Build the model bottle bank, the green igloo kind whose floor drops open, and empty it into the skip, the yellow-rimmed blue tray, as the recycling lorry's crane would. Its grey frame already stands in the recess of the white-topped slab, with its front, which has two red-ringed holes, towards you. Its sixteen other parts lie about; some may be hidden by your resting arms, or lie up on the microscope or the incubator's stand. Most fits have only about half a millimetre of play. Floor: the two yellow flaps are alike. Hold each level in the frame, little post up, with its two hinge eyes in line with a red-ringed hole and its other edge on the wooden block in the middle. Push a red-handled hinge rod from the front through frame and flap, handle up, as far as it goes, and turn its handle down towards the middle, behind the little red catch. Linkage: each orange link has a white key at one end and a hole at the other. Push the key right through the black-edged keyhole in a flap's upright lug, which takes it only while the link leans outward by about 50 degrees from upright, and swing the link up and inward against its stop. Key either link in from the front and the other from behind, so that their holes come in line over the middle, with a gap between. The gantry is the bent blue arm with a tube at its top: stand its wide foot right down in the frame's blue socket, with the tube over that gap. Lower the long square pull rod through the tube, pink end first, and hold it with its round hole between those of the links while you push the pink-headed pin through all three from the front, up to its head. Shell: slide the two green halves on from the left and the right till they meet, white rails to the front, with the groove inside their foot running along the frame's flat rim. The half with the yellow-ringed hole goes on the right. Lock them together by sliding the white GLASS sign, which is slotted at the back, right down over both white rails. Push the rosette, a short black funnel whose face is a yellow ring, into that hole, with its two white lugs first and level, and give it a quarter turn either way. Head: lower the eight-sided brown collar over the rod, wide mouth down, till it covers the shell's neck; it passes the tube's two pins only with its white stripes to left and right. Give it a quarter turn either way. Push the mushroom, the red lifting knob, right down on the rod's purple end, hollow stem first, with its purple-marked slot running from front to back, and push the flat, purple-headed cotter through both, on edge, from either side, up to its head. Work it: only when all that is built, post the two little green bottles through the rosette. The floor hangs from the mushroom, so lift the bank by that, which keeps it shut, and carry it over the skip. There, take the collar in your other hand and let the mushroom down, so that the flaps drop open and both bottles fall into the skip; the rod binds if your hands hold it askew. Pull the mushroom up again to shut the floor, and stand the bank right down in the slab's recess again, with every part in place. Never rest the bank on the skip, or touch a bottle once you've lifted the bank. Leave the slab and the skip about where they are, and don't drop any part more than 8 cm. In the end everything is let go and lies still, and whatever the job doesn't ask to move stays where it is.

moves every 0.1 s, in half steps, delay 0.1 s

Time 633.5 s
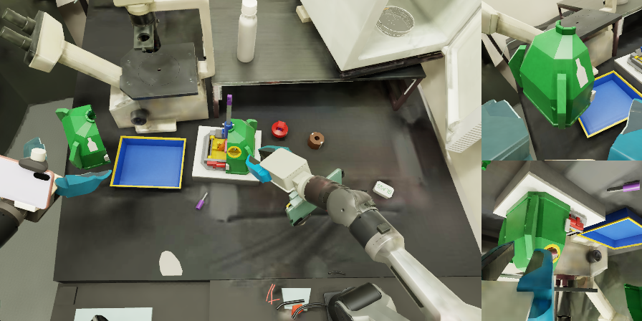C562 R518676349450565558426502433025 L422658340524541588591522465009

L564498495498516492500
L570514501496518488500
L582524504493522484500
L584532512490524482500
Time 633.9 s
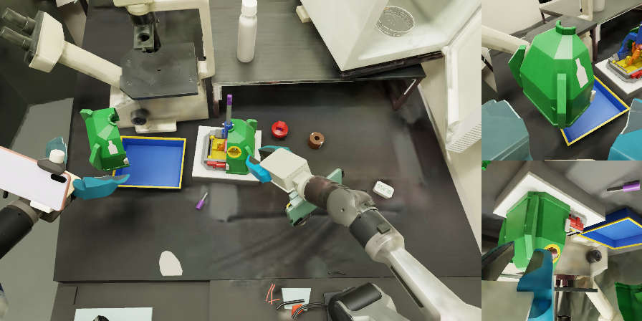C562 R518676349450565558426502433025 L433659340534541584588518455009

L581532521488524481500
L575530527488524481500
L567524539490522487500
L564518549494520491500
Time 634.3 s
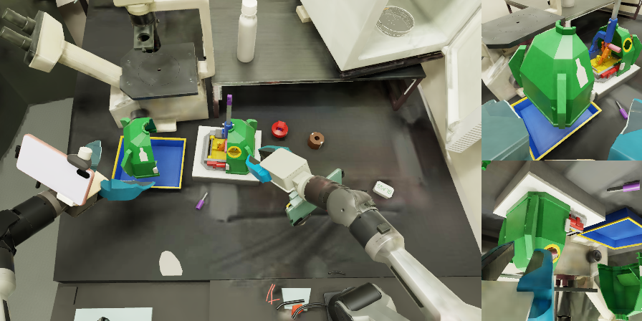C562 R518676349450565558426502433025 L447668341551545573580505440009

L563512555497520493500
L541502544500514496500
L538498545501512498500
L538494545504512500500
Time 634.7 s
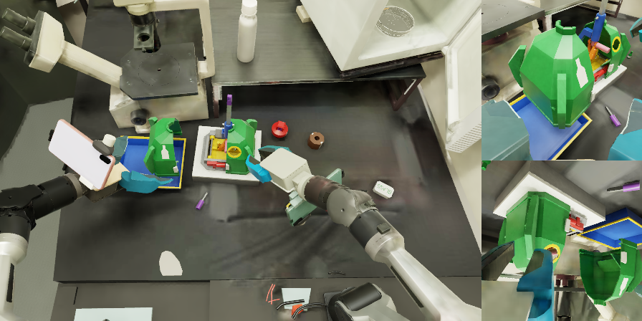C562 R518676349450565558426502433025 L457673347561547563573498431009

L540494546504510500500
L534494540504508500500
L527492536504508500500
L521488531504506500500
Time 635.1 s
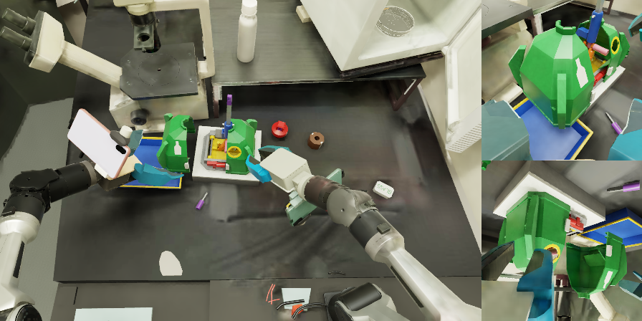C562 R518676349450565558426502433025 L464676352565548558567498426009

L517488522
L514490516
L513490510
L513492510504498498500
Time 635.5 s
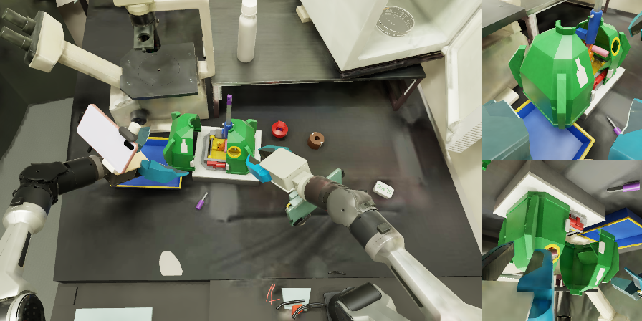C562 R518676349450565558426502433025 L467677354567549556565499424009

L514496508
L515498507
L510496506
L504494505
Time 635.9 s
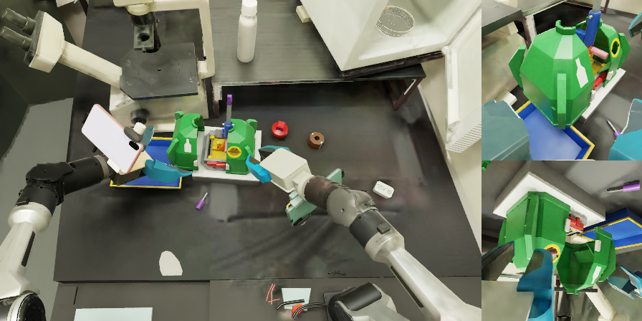C562 R518676349450565558426502433025 L469677355567548557565499424009

L501492506
L500490504
L500490504
L501490506
L500490504
L500490504
L500490504
L500490504
L500490504
L500492504
L501494503
